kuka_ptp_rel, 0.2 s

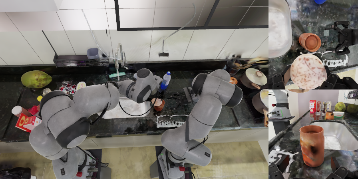R joints -30 35 -6 -123 49 89 -165, 386 -345 73, -7 96 -28, 100 7 -1, 88. L joints -69 7 14 -123 -21 146 -39, 337 -221 224, 3 -34 -94, -3 -94 34, 71. Camera -146 -29 1158, 53 -4 -85, -5 -100 1

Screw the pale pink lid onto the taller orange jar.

R: PTP_REL {A1 0.05, A2 0.01, A3 -0.10, A4 -0.01, A5 -0.01, A6 -0.07, A7 0.11}
R: GRIP(88.1)
L: PTP_REL {A1 -1.71, A2 5.00, A3 0.13, A4 7.09, A5 4.64, A6 -6.29, A7 -6.10}
L: GRIP(30.9)
